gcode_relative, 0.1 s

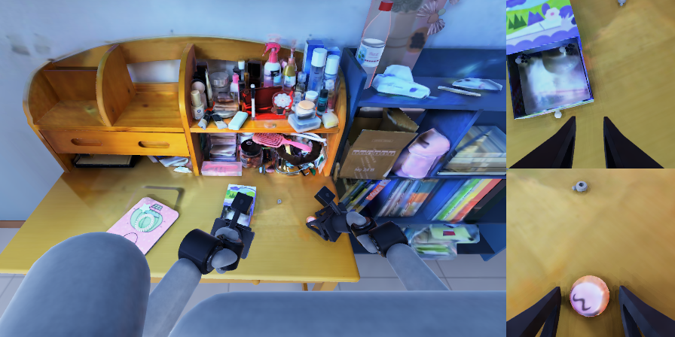R 492 -129 13, 49 55 -67, 75 -66 0, 49. L 414 92 71, 60 -25 -76, -41 -91 -3, 24. Base. Camera 63 62 675, 70 0 -71, 0 -100 0

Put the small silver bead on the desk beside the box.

T1 G91 G1 X0.6 Y0.4 Z0.4 A0.1 B-0.1 C-0.1 S43.8
T2 G91 G1 X-3.1 Y18.2 Z-2.4 A0.5 B-2.4 C3.6 S23.8
M100 (base) 0.0 0.0 -0.1
